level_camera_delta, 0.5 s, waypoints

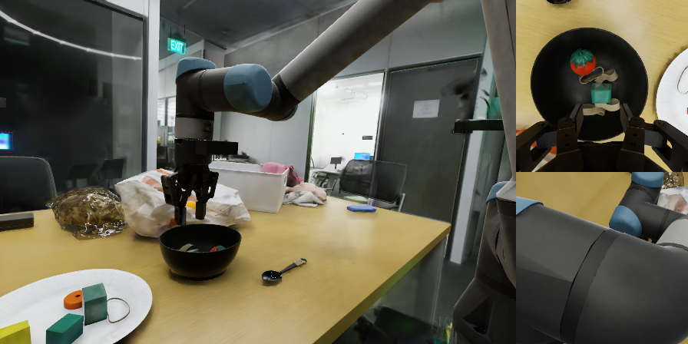R -129 160 510, 0 100 0, -53 0 -85, 44. Camera 276, 1 12 99, 100 -7 0

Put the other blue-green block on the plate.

R501578499500507499501
